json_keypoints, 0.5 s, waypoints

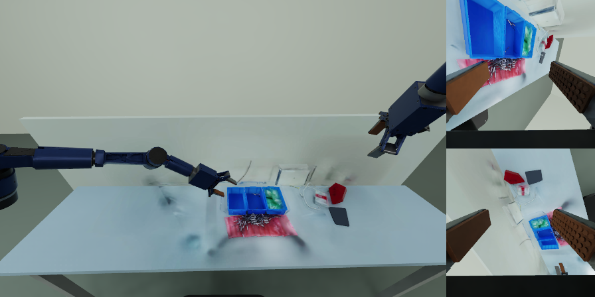R 402 -442 460, 41 -16 -90, -79 43 -43, 75. L 475 -27 190, 12 -77 -63, 9 -62 78, 75. Base. Camera 18 1 696, 84 0 -54, 0 -100 0
{"right": {"points": [353.0, -422.7, 568.0, 439.7, -462.1, 480.8, 364.2, -421.1, 439.4]}, "left": {"points": [460.4, 65.5, 265.5, 479.0, -56.4, 227.0, 470.7, 3.1, 152.9]}, "base": [0.0, 0.0, 0.000]}

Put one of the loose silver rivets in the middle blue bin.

{"right": {"points": [435.0, -302.3, 466.5, 493.2, -356.3, 364.7, 443.3, -278.9, 339.8]}, "left": {"points": [460.2, 65.6, 265.5, 479.0, -56.2, 227.0, 470.7, 3.2, 152.9]}}
